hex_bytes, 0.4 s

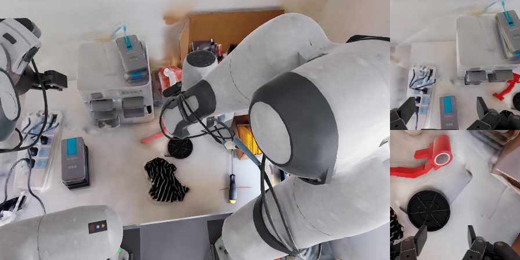R 50 850 458, 0 100 -2, 79 1 61, 62. L -321 557 401, -4 89 45, 99 -1 11, 89. Camera 934, 6 88 48, 100 -7 0

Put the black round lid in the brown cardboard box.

7FF7EF89780080080050080080080080080080000D
